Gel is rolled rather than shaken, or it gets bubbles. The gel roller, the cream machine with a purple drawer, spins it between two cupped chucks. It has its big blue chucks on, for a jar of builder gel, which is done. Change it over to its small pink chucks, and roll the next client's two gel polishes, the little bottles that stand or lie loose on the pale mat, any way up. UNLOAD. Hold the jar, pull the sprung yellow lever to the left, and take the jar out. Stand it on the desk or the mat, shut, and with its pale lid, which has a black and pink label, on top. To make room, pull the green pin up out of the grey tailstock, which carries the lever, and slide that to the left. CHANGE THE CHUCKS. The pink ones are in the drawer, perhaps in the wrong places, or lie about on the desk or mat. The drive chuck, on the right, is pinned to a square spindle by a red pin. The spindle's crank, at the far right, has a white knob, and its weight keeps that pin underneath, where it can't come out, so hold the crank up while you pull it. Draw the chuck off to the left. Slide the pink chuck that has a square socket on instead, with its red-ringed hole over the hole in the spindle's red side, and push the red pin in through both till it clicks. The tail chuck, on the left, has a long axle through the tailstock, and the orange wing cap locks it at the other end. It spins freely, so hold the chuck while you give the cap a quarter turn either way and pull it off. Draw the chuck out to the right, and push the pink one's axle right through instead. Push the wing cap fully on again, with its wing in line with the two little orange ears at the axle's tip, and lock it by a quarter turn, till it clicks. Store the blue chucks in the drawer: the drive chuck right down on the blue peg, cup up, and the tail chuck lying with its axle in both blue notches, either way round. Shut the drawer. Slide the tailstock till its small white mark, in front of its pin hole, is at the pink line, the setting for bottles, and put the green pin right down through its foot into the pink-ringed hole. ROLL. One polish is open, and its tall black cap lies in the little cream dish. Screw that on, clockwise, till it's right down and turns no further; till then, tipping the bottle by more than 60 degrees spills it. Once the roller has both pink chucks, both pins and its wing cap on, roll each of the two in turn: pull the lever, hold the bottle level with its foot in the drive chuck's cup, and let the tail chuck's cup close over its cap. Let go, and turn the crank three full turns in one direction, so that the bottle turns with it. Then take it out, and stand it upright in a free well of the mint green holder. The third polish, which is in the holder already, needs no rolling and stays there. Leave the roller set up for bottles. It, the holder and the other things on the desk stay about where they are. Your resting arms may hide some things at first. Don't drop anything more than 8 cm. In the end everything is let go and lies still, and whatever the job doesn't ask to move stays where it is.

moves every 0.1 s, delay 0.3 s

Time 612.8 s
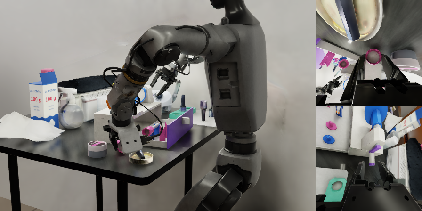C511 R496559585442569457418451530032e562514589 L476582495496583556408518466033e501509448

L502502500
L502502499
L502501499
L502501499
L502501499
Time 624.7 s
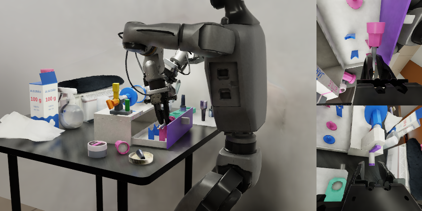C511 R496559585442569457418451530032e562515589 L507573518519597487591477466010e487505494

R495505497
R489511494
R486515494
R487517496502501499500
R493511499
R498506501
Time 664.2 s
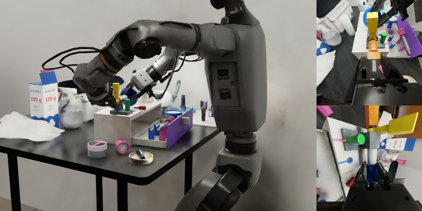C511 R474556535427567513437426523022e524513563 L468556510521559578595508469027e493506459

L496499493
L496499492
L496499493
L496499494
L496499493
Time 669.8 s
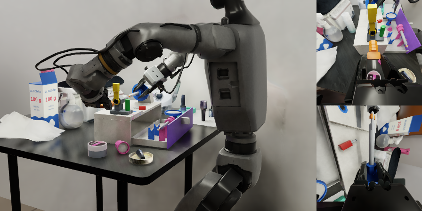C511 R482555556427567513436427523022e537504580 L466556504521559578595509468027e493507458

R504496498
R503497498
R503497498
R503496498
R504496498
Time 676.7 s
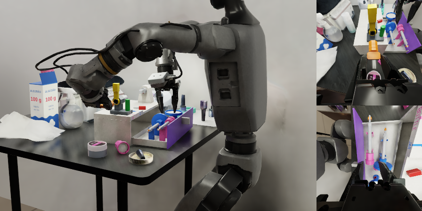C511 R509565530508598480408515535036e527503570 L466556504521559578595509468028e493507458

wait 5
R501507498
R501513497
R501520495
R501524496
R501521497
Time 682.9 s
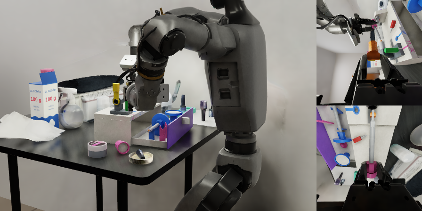C511 R483552556499600510406496533022e525493565 L480544515471502596499600498027e503504447

R500510495488500504490
R500512494487499504490
R499511491488498504490
R500511490489498503490
R498506487493498502490
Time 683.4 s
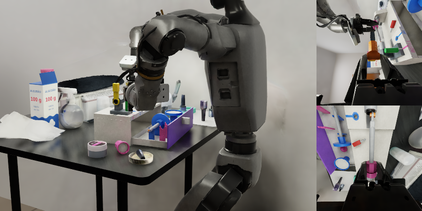C511 R483554555494600498406495535022e526495567 L480544515471502596499600497027e503504447

R497503484496498501490
R497502484497498500490
R497502485497499500490
R498501489
R498501491
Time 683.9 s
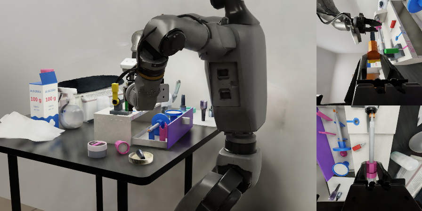C511 R482556553492599491406496535022e527497570 L480544515471502596499600497027e503504447

R499501493
R498500493
R499500493
R499501493
R499501493
R498500493
R499501495
R500501497
R501501499
R502501501
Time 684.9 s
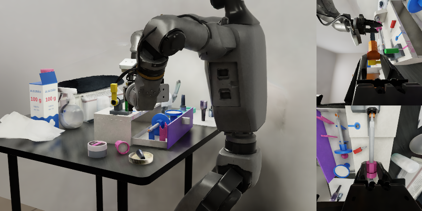C511 R482556552493599490407496536022e527497569 L480544515471502596499600497028e503504447

R503502501
R503503501
R503503500499497501490
R503503499
R503503500
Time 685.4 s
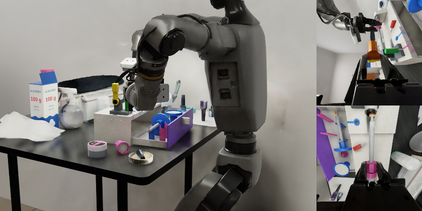C511 R483556554492599489407496536022e528497571 L480544515471502596499600497028e503504447

R503504499
R501504496
R501504494
R499504492
R498503491
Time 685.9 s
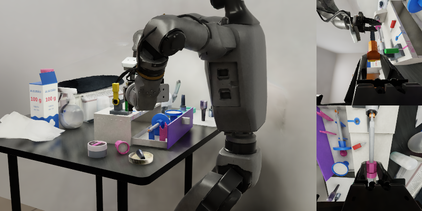C511 R483556554490599489406495534022e529497571 L480544515471502596499600497028e503504447

R497502490
R497501489
R497501491
R498501491
R498501492
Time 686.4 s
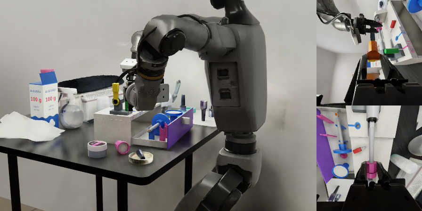C511 R482556552491599490406495534022e527498570 L480544515471502596499600497028e503504447

R498501493
R498501494
R498501494
R499501494
R499501494
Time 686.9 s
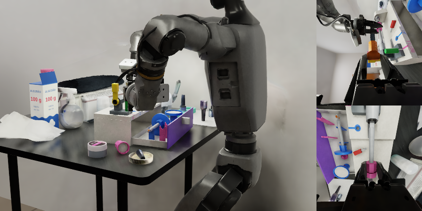C511 R482557551492599490406496535022e526498569 L480544515471502596499600497028e503504447

R499500495
R498500495
R498501495
R498501494
R498501494
R499501494
R500501497
R501501499
R502501501
R503501502
R505501506
R506502507
R505502506
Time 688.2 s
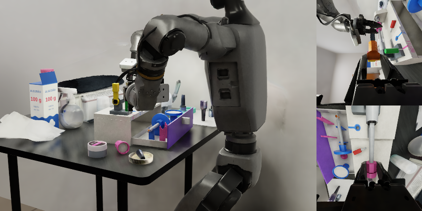C511 R482556552491599489406495534022e527497570 L480544515471502596499600497028e503504447

R505503504
R503503501
R503503500
R502503497
R500503494
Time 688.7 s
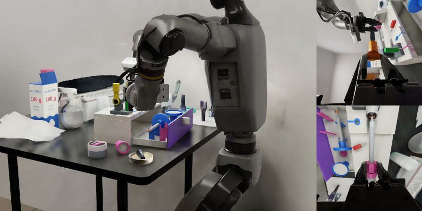C511 R483556555490599489406495534022e529497572 L480544515471502596499600497028e503504447

R499503492
R498502490
R497501490
R497501489
R497501490
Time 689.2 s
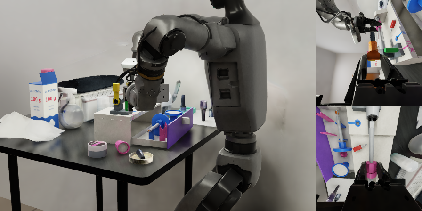C511 R482557553491599489406495534022e528497570 L480544515471502596499600497028e503504447

R498501491
R498501492
R498500493
R498500494
R499501494
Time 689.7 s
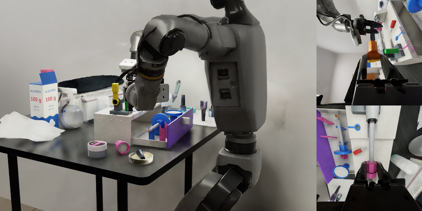C511 R482557551492599490406496534022e526498569 L480544515471502596499600497028e503504447

R499501494
R498500494
R498501494
R498501494
R500500496
R501500499
R502500501
R503501502
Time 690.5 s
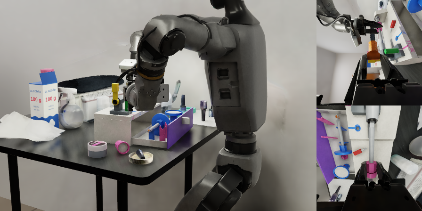C511 R482557551492599490406496535022e527498569 L480544515471502596499600497028e503504447

R504502505
R505502507
R505502506
R504502504
R503502502
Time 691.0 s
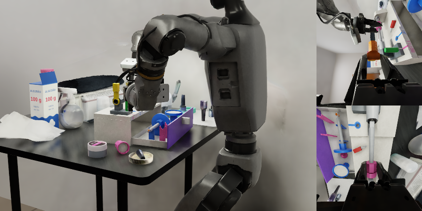C511 R482556553491599489406495534022e528497571 L480544515471502596499600497028e503504447

R502502500
R501502498
R500503495
R499503492
R498502490
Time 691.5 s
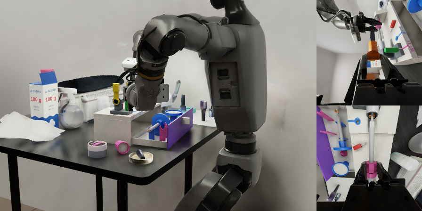C511 R483556554491599489406495534022e528497571 L480544515471502596499600497028e503504447

R497501489
R496500488
R497500490
R498501491
R498501492
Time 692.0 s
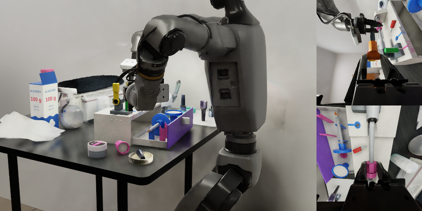C511 R482557552491599490406495534022e527498570 L480544515471502596499600497028e503504447

R498501493
R498501494
R498501494
R498500494
R498501494
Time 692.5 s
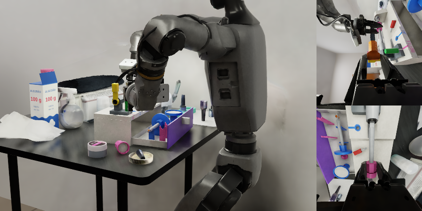C511 R482557551492599490406496535022e526498569 L480544515471502596499600497028e503504447

R499501494
R499501494
R500500497
R501500499
R502500501
R503501502
R504501505
R505501507
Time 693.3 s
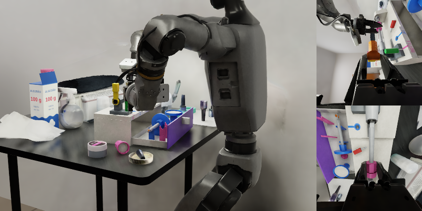C511 R482556552491599490406495534022e527498570 L480544515471502596499600497028e503504447

R505502506
R504502504
R503502502
R502502500
R501502498
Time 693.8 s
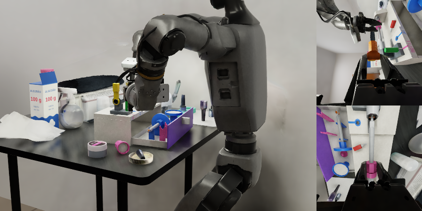C511 R483556554491599489406495534022e529497571 L480544515471502596499600497028e503504447

R500503495
R498503492
R497502490
R497501490
R497501489
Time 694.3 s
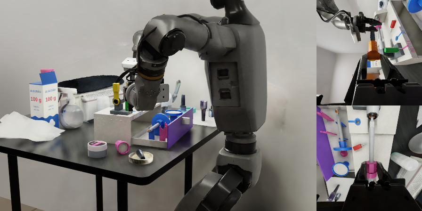C511 R483556553491599489406495534022e528497571 L480544515471502596499600497028e503504447

R497501490
R498501491
R498501492
R498500494
R498500494
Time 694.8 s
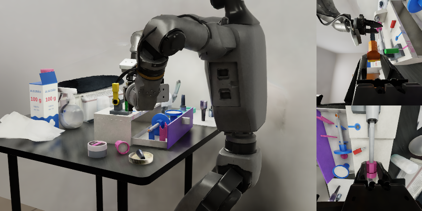C511 R482557551492599490406496534022e527498569 L480544515471502596499600497028e503504447

R498500494
R498500494
R498501494
R498501494
R498500494
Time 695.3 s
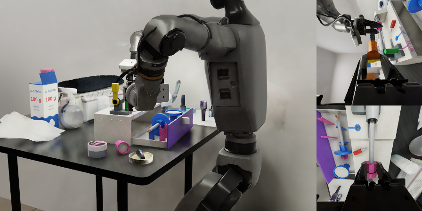C511 R482557551492599490406496535022e527498569 L480544515471502596499600497028e503504447

R499500496
R500500498
R502500501
R503501503
R504501505
R505502507
R505502506
R504502504
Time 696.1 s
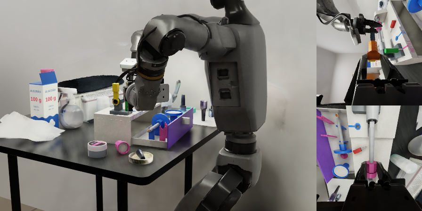C511 R482556553491599489406495534022e528497570 L480544515471502596499600497028e503504447

R503502502
R502502500
R501502497
R500502495
R498503492
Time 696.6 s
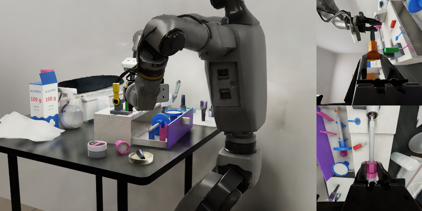C511 R483556554491599489406495534022e529497571 L480544515471502596499600497028e503504447

R497502490
R497501489
R497500489
R497500490
R498501491
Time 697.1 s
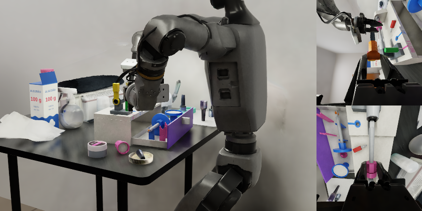C511 R482557552491599490406495534022e527498570 L480544515471502596499600497028e503504447

R498501492
R498501493
R498501494
R498501494
R499500494
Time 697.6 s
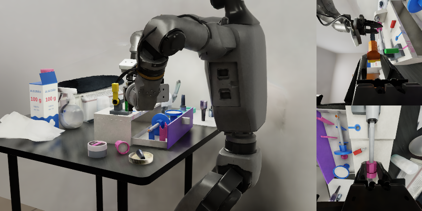C511 R482557551492599490406496535022e526498569 L480544515471502596499600497028e503504447

R499500495
R499501494
R498501494
R498501494
R498500494
R499500495
R499500495
R499500496
R500501498
R501501501
R502501502
R503501502
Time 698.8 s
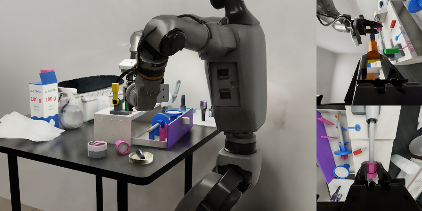C511 R482557551492599490406496535022e527498569 L480544515471502596499600497028e503504447

R503502503
R503502501
R502502500
R502502500
R501502499
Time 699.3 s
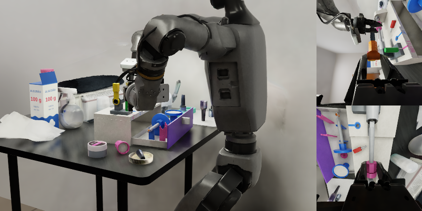C511 R482556552491599489406495534022e528498570 L480544515471502596499600497028e503504447

R501502499
R501502500
R501502499
R501502499
R502501500
R501501499
hold
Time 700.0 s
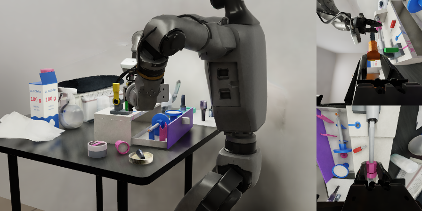C511 R482557553491599489406495534022e528498571 L480544515471502596499600497028e503504447

hold
hold
hold
hold
R500500499
R499500498
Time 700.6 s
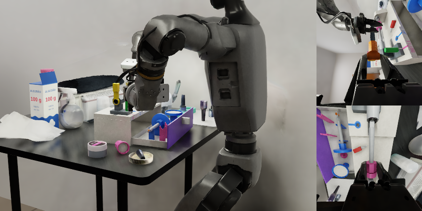C511 R482557552491599489406495534022e528498570 L480544515471502596499600497028e503504447

R499500496
R498500495
R498499494
R498499493
R498499493
R498499493
R498498493
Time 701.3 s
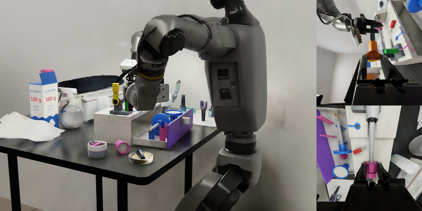C511 R482557552492599490406496535022e527498570 L480544515471502596499600497028e503504447

R498498494
R498498494
R498498494
hold
hold
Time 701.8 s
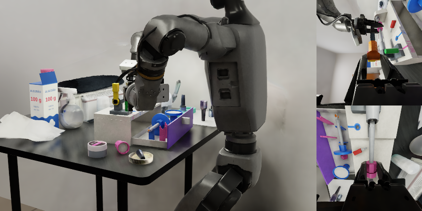C511 R481557550491599489406495534022e527498569 L480544515471502596499600497028e503504447

hold
hold
hold
hold
hold
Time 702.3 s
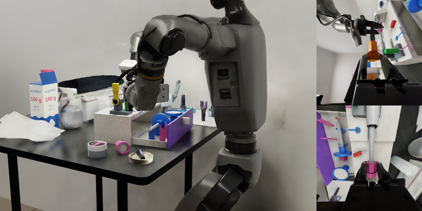C511 R481557550490599489406495534022e526498569 L480544515471502596499600497028e503504447

hold
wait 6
R498500494500500500507 L494500491494496487507
R495500488 L489499483487492473500
R494500484 L485502480486493462500
R494501485 L488508484489498456500
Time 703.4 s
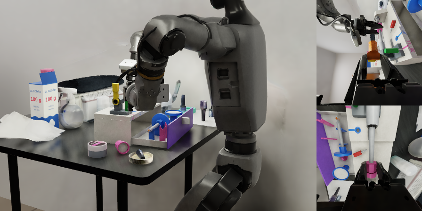C511 R481557549491599489406495534022e526498568 L479545514469506595502600494028e504503446

R495502485 L486512485491501455500
R494502485 L481509484492501457500
R494502485 L479509486493503458500
R494502485 L476508485493503460500
R495502485 L481501489497500475500
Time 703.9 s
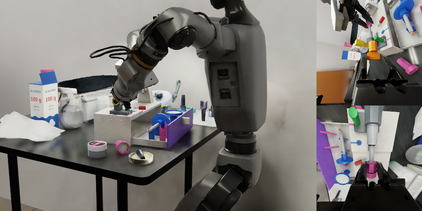C511 R478556541490599489406494533022e523499561 L473552504486548587566570472028e506501446

R495502485 L486494493501497491500
R496502491 L493494497
R499502497 L496496499
L496496500
L497496500
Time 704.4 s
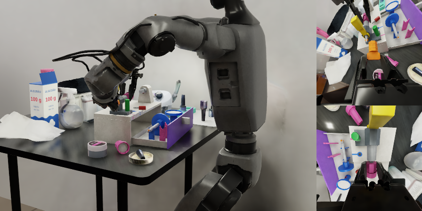C511 R476556535490599489406495534022e521499556 L469554501503554584583546468028e499504451

L497497500
L498497500
L498498501
hold
hold
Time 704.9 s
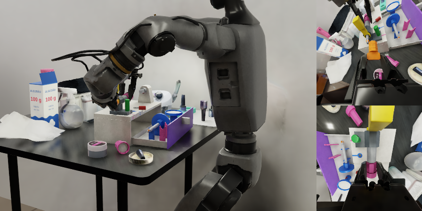C511 R476556535491599489406495534022e520499556 L468553501502553585583546469028e498504452

R500501500500500500490 L495502503496500492490
R500501500501500501490 L491504505492500485490
R500501500501500502490 L488505505492499482490
R500501500502500504490 L488505502492498483490
R500501500502500504490 L491502501496498490490
R500501500501500504490 L495501499498498496490
R500501500501500503490 L498501499
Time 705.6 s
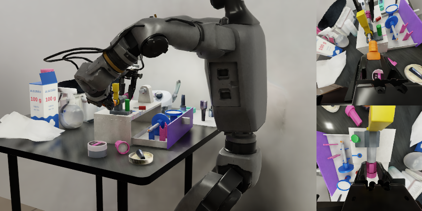C511 R476556535488599490406492534022e521499556 L466555503514559580589527465027e495505455

R500501500501500503490
R500501500501501504490
R500501500501501504490
R500501500501500504490
R500501500501500504490
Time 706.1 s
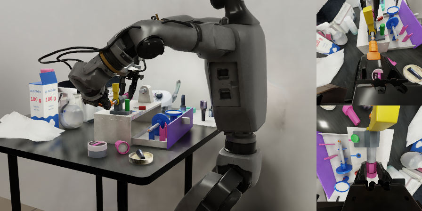C511 R475556535483598492407486534022e521499558 L465555503514559579591524466027e494506457

R500501500501500504490
R500501500501501504490
hold
R501501500501500502490
hold
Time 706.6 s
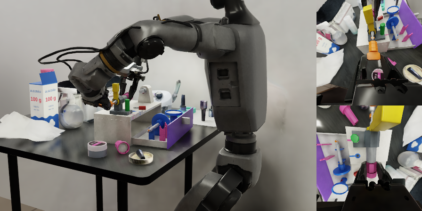C511 R475556535477597494408480533022e522499559 L465555503514559579591524466027e494506457

hold
hold
hold
hold
hold
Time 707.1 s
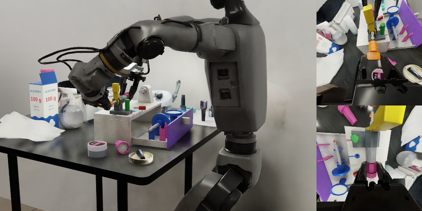C511 R475556535475597495408478533022e522499560 L464555503514559579591524466027e494506457

hold
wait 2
L502499502
L503499505
L504498505
L502499502
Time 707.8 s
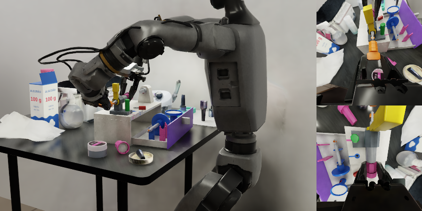C511 R475556535475597495408478533022e522499560 L464555503514560579591524466027e494506457

hold
L502499503
L503499506
L503500507
L503500506
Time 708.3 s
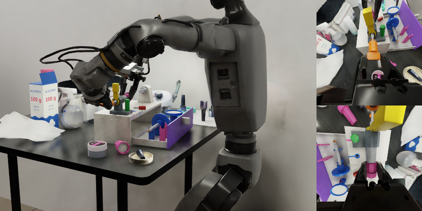C511 R475556535475597495408478533022e522499560 L465555505514560579591524466027e494505457

L503500507
L504499507
L504500507
L504499509
L503499507
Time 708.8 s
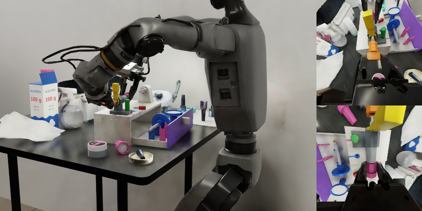C511 R475556535475597495408478533022e522499560 L466555507514560579591523466027e494504457

L503500508
L503500508
L503500508
L502499505
L501499503
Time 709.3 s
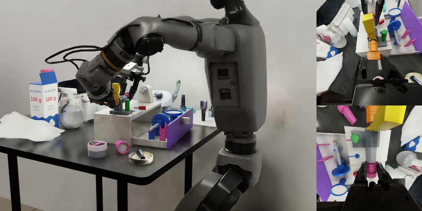C511 R475556535475597495408478533022e522499560 L467555510514560579591524466027e494504457

L501499503
L501499503
L501499503
L500500500
hold
hold
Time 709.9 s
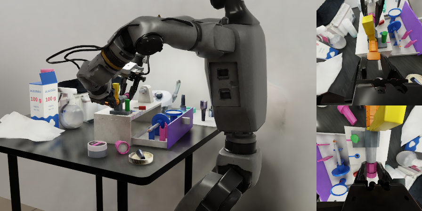C511 R475556535475597495408478533022e522499560 L467555511514560579591523466027e493504458

hold
R500500500499500499490 L500500501503500507490
L500499501505500515490
R500500500499500497490 L500499501508500523490
R500500499499500496490 L499499501510501528490
